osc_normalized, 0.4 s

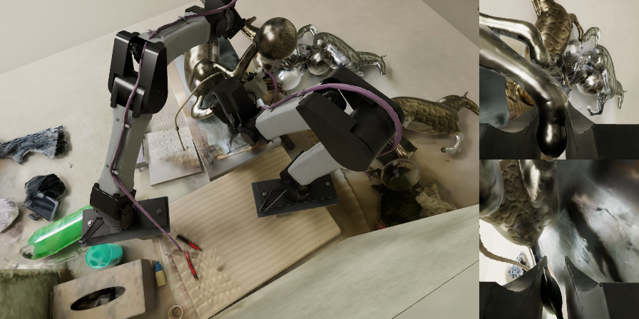R 289 -49 292, 84 17 -52, -35 -56 -75, 17. L 540 -158 337, 78 -30 -55, 13 -79 60, 16. Camera -165 -44 946, 37 -6 -93, -16 -99 0

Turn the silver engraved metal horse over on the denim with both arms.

[-0.007, 0.010, 0.003, 0.058, 0.063, -0.061, 1.00, -0.014, -0.032, -0.063, 0.024, 0.020, -0.022, 1.00]
